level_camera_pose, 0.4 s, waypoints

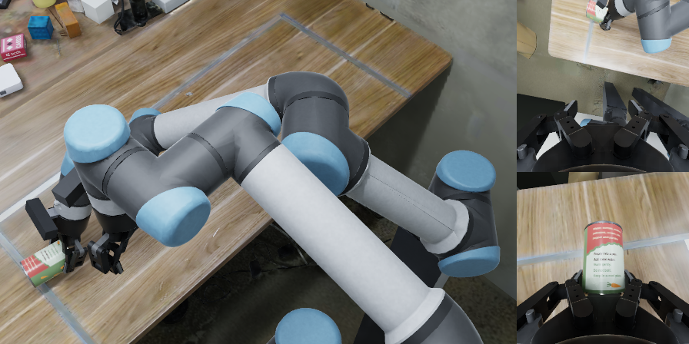R -425 1198 613, -34 91 -25, -59 0 81, 62. L -189 853 454, 0 100 0, 53 0 85, 85. Camera 1267, 0 82 57, 100 0 0
R394800403466591475441500581062 L453713363500600500553500585085

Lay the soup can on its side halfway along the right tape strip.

R399798438464591479449500586022
